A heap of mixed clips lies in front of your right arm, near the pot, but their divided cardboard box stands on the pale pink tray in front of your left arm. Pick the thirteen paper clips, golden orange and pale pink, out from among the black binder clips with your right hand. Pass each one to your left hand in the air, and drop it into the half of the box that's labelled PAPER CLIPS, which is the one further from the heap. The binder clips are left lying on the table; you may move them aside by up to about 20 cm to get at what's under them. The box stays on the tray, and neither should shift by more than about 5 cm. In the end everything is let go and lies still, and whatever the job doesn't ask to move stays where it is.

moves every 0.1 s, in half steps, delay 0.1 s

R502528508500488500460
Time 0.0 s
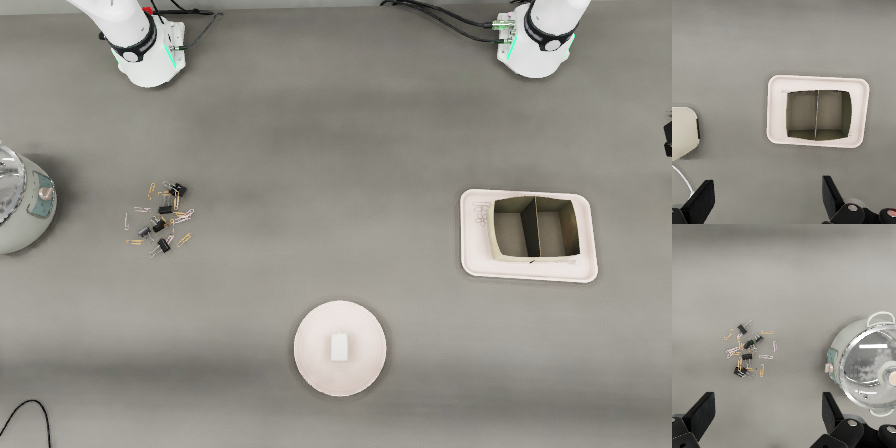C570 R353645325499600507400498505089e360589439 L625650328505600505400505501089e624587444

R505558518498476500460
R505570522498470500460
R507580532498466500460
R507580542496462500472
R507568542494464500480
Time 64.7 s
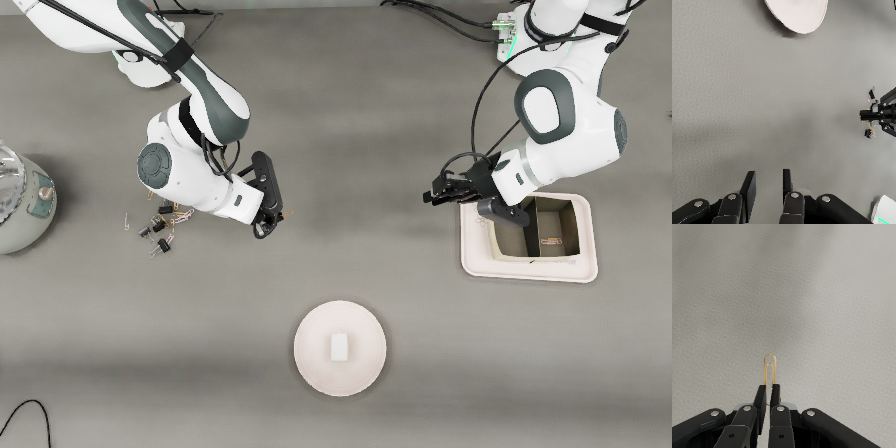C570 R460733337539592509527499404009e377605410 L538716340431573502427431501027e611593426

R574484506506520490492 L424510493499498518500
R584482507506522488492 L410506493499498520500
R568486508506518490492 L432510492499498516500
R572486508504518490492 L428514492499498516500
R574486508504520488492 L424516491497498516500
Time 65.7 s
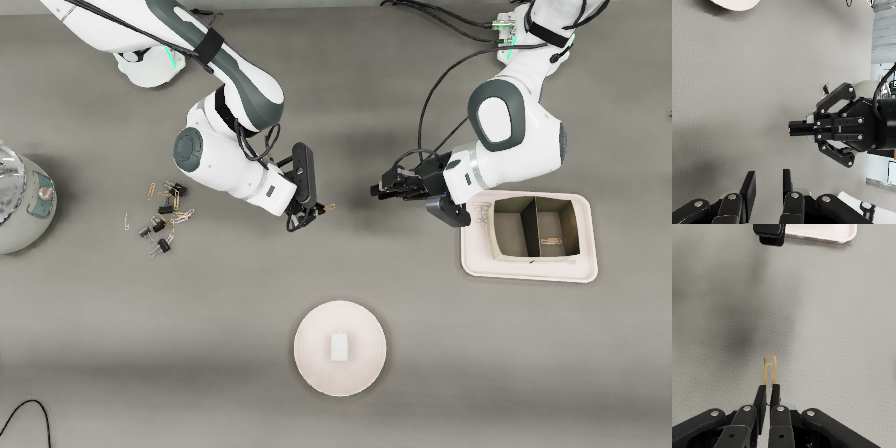C570 R483729339552585503509498400009e382608408 L511715344419559504441419501027e605598419

R546490504504514492492 L463540481496496502500
R540490505504512494492 L469538481496494500500
R534492503504510494492 L473536481496494500500
R532492505504510496492 L477534481494494500500
R532490505504510496492 L479532483494494500500
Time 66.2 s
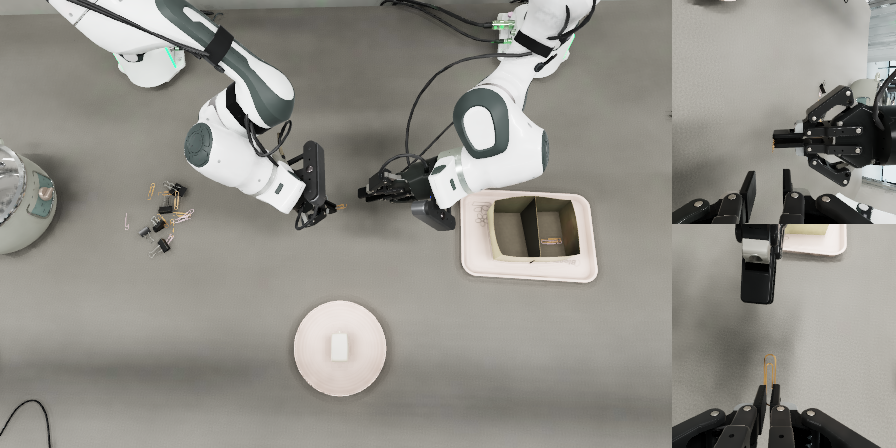C570 R489729340555583501504498400009e384610407 L505718344418557505443418501027e602601416

R532490505504510496492 L481532483496494498500
R532490505504508496492 L483532483496494498500
R526492505504508496492 L487530482496494498500
R520492503502506496492 L491528482496492498500
R514492504502506498492 L495526482496492498500
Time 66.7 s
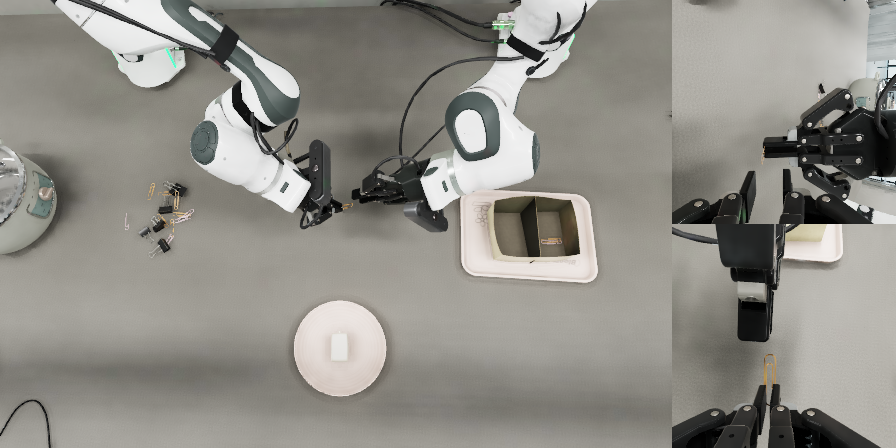C570 R493728340557582500501499400009e385611407 L502719344418557505443418501027e601602414

R512492504 L499524484496494498500
R512492504 L499524484496494498500
R512492504 L499524484496494498500
R510492504 L500520488
R508496504 L498514492
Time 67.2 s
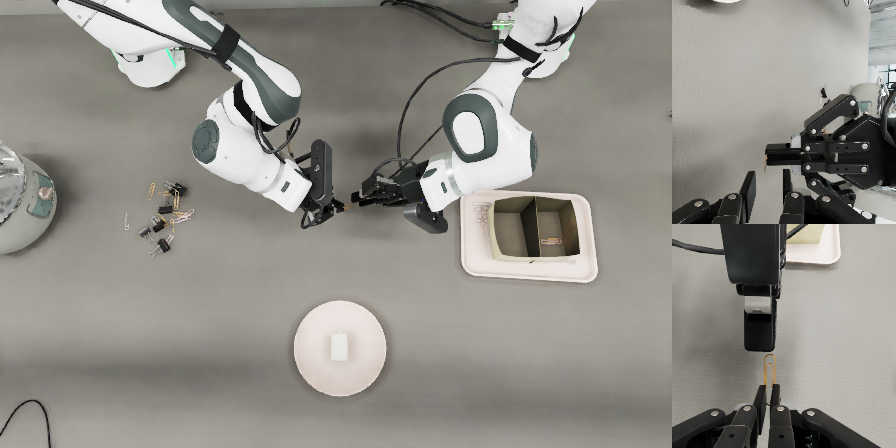C570 R493728340557582499500499400009e386611407 L502720343418557503443418501027e600603414

R504498502 L500506494
L500500496
L502496498
L502496500
L502496502
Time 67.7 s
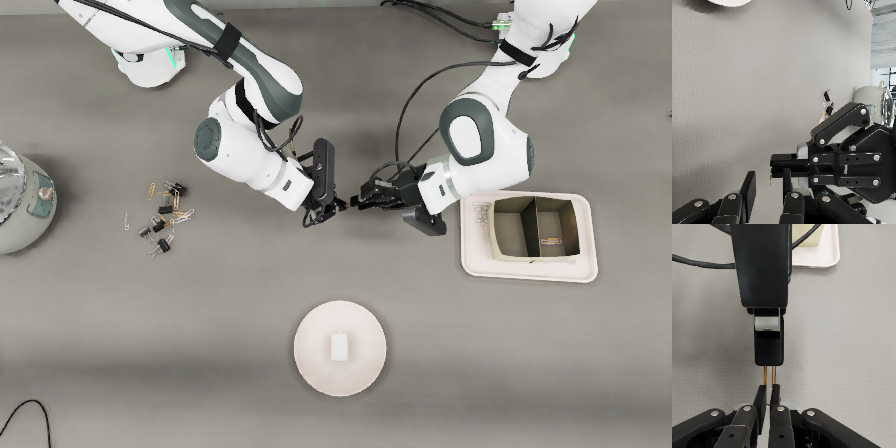C570 R495727340557582499498500400009e386611407 L501723341418558501443418501027e600604412

L502498502
L502498502
L502498502
L502498502
L502498502
L502498502
L496502502
L490506502
L484510503
L482514503
L484514501
L486516498
L488514494500500500474
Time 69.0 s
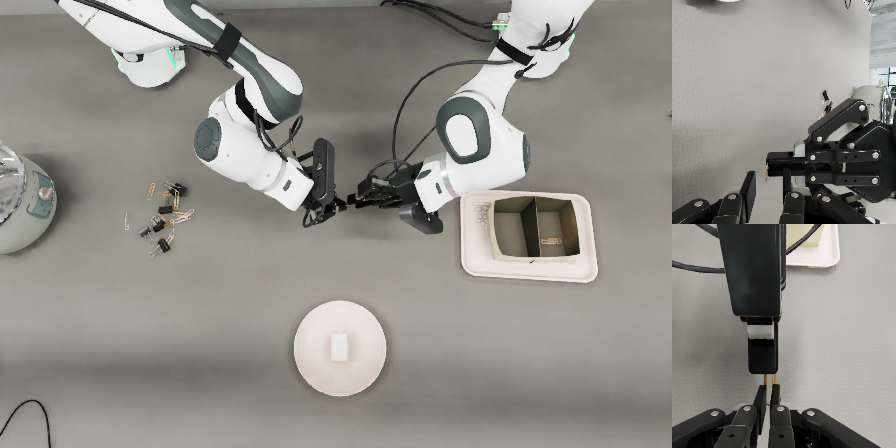C570 R495727340557582499498500400009e386611407 L500723342418557501443418501027e599604412

L490512494500500500474
L490510494500500500475
L492510494500500500490
L490506496
L490506496
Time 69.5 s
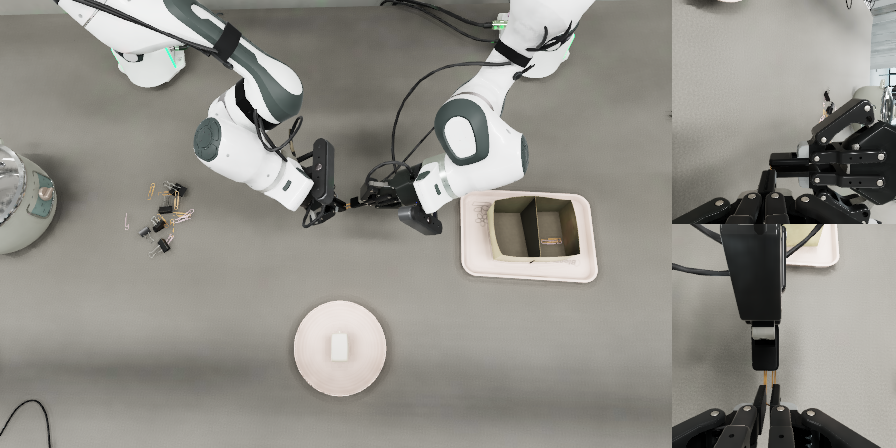C570 R494727340557582499499499400009e386611407 L499724342418557501443418501002e599605412

L492504498
R502500504 L492504500
R502498506 L494502500
R504496506 L496502502
R504496506 L496500502
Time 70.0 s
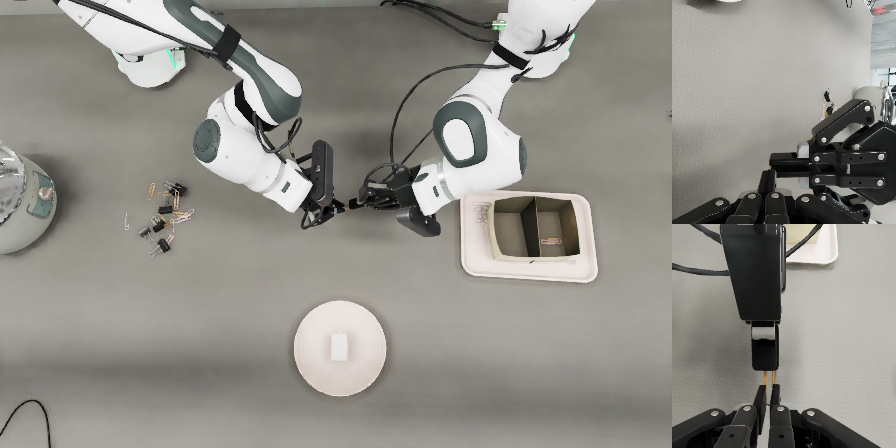C570 R494728339557582499498499400008e386611407 L498724342418557501443418501002e598606411

R504496506502498498515
R504496506502498498515
R500498504500498498515 L504494500
R492504502500500498506 L516490499
R454510498500510504500 L550492492500498494498
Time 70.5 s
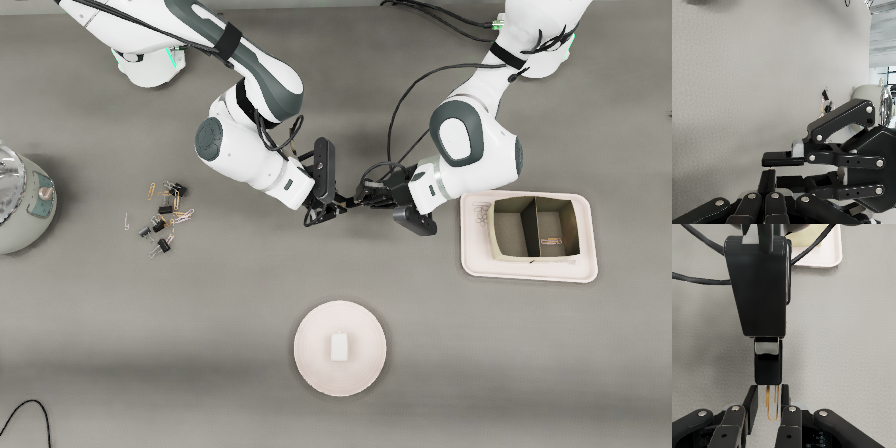C570 R495728341557582499499500400023e386611407 L497724342418557501443418501002e598606411

R420516497500520508500 L576494489500498490499
R392520502500528512500 L598494493501500484498
R404514507500522510500 L588492501502502486499
R396508513500524512500 L596486507503500484499
R390504512500528512500 L601484515503500484499
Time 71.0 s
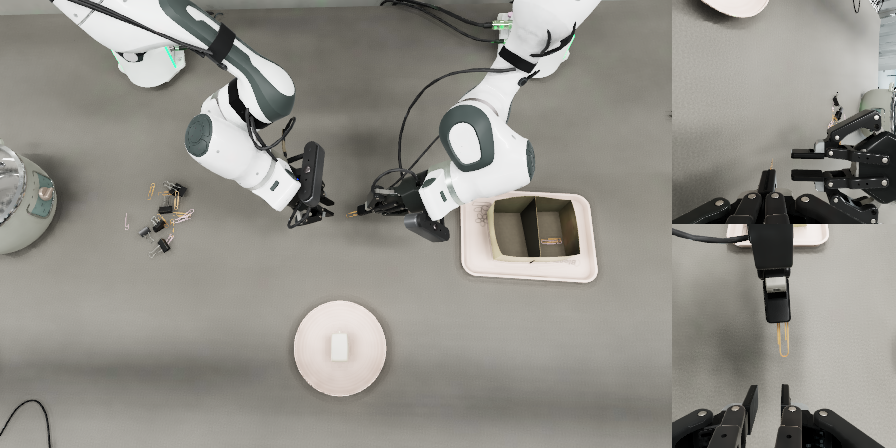C570 R487731340554584495490500400023e384609408 L504726338420560500440420502002e599605411

R378504512502534514500 L613484518503500482499
R396502509500528512500 L597484519504500486499
R392502512500528512500 L601484521503500484499
R388502510500530512500 L603486521505502484499
R376506512502534514500 L613486518505500482499
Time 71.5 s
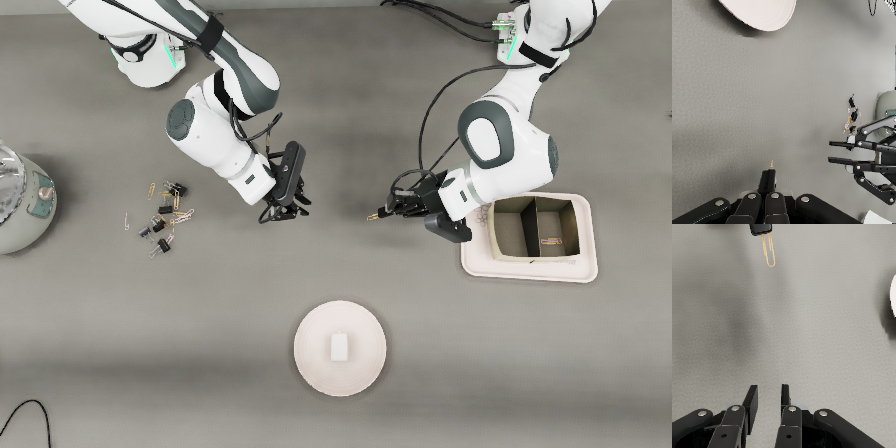C570 R473733342548587489476501403023e381604413 L515726337425566499434425503002e602602414

R398504509500526512500 L595486519506500486499
R396502511500528512500 L599484521506500486499
R394500512502530512500 L601486525505500484499
R382502512502534514500 L611486524505500482499
R402498511500526510500 L593484525506500486499
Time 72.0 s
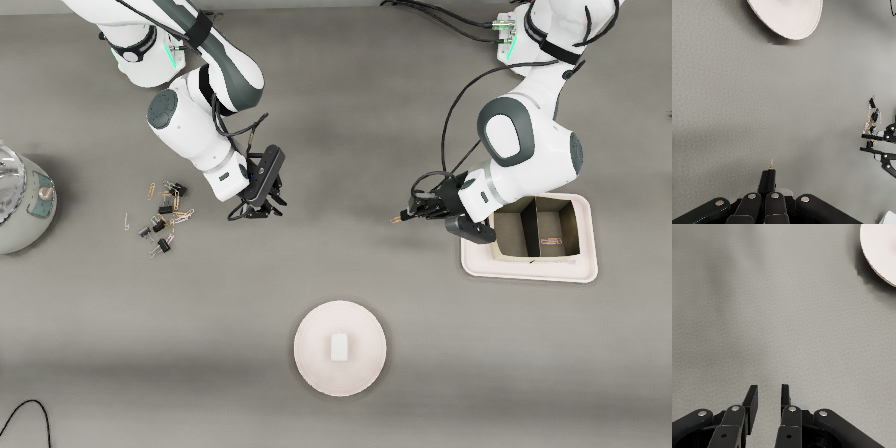C570 R458735343540590485460502408023e380600419 L528726335431572499428431503002e605600416

R400498513500526510500 L597484525506500486499
R396498513502528512500 L599486527505500484499
R382502514502532514500 L609488526507500482499
R402498511500524512500 L593486527508500486499
R402498513502524510500 L595484527506500486499
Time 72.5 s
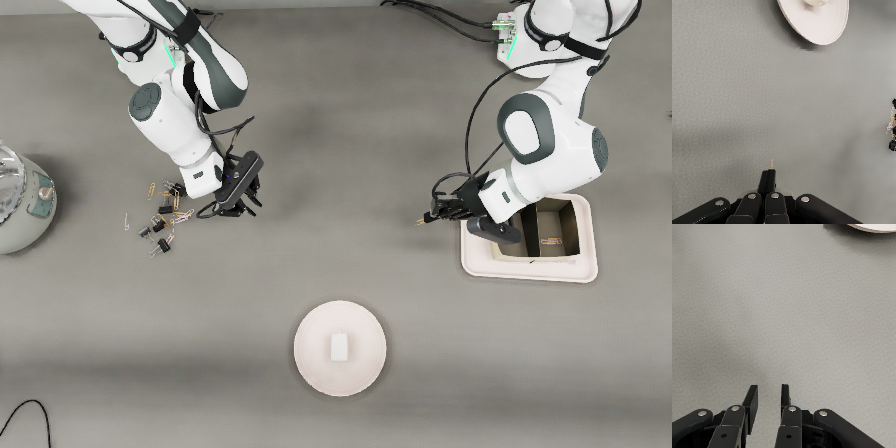C570 R443737344532593482446502416023e379597423 L540727333437578499422437503002e608598418

R398498515502526510500 L597486529506500486499
R384500514504528512500 L607486528507500484499
R404498513502522510500 L591486529508500488499
R403498517502522510500 L593484529508498488499
R401496519504524510500 L597486529506498486499
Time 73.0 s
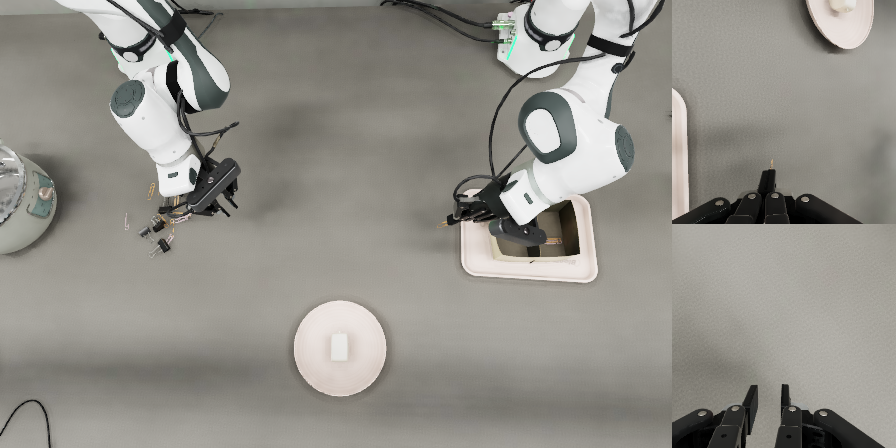C570 R428739345524595481434502425023e377595427 L552727332443582499418443503002e610596420

R389498520506528512500 L607488530505500482499
R409496519504522508500 L589486531506500486499
R409496521506524508500 L591486531508498486499
R405496523508526508500 L595486533508498486499
R393498526510530508500 L605488533507498484499
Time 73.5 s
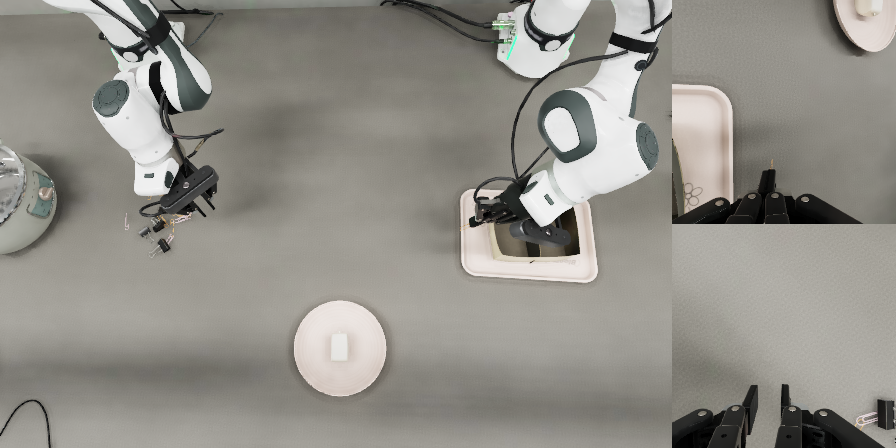C570 R414741346516597481423500436023e375594429 L564727330450586498414450503002e613595421

R413496523506522506500 L587486533508498488499
R413496523506522506500 L589486533508498486499
R409496525508524506500 L593486533506498486499
R397498525510528506500 L603486533505498484499
R417494523508522504500 L587486535506498488499
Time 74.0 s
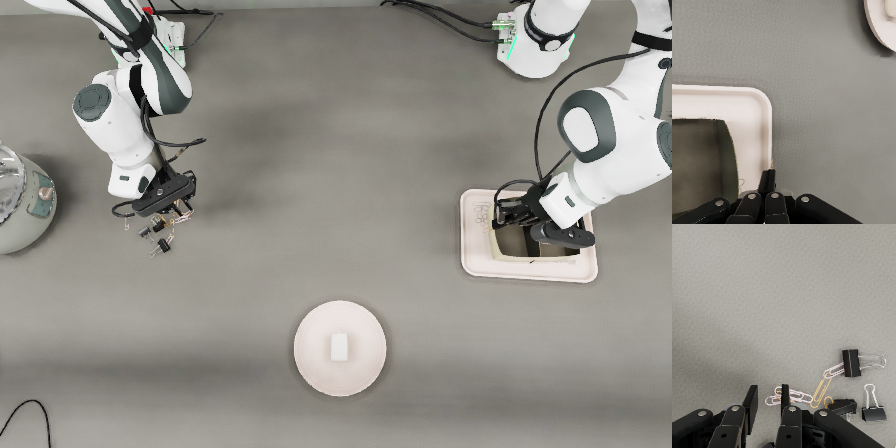C570 R399743347509598484414500449023e372593429 L576728329457590498410457503002e615595422

R415494523508522504500 L589486535508498486499
R411496525510524504500 L591486535507498484499
R397498525510528504500 L601486535507498482499
R413496523508522504500 L583486535506498488499
R411496523508524502500 L585486535506496488499
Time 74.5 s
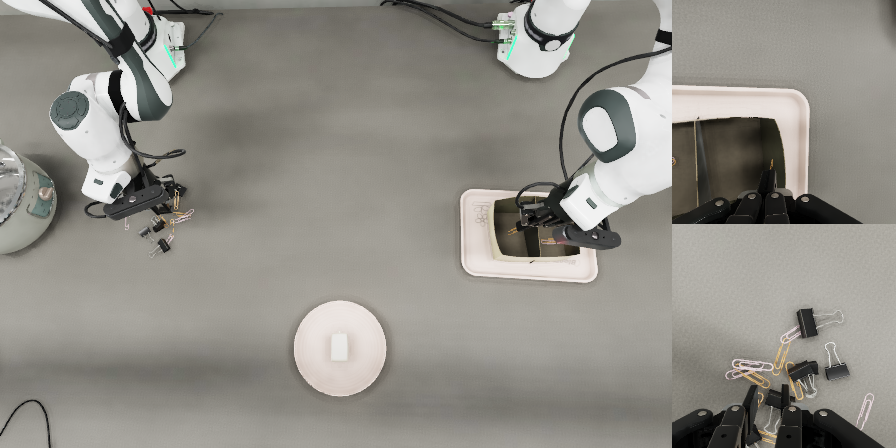C570 R384745349504599489407500462023e370593429 L589728328464593498407464503002e617594423

R409498525510526502500 L591488537506498486499
R403500525510528502500 L597488537507498484499
R417498521508522502500 L583486537506496486499
R427502518508518502500 L575486536506496488499
R439504518506516502500 L567486536506496490499
